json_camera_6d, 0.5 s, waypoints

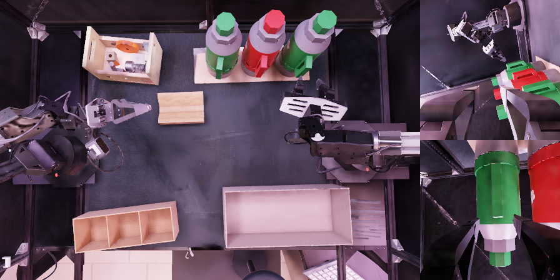R 265 -154 671, 17 -74 65, -98 -18 5, 39. L -152 -73 593, 100 1 6, -6 -19 98, 26. Camera 857, 0 -7 -100
{"right": {"position": [0.265, -0.154, 0.671], "rotation": [-0.083, 0.650, 0.756, -0.982, -0.182, 0.049], "gripper": 0.039}, "left": {"position": [-0.152, -0.073, 0.593], "rotation": [-0.024, 0.982, 0.185, -0.060, -0.186, 0.981], "gripper": 0.026}}

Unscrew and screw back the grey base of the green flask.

{"right": {"position": [0.263, -0.153, 0.670], "rotation": [-0.082, 0.650, 0.755, -0.983, -0.177, 0.045], "gripper": 0.040}, "left": {"position": [-0.152, -0.073, 0.593], "rotation": [-0.024, 0.982, 0.185, -0.060, -0.186, 0.981], "gripper": 0.026}}
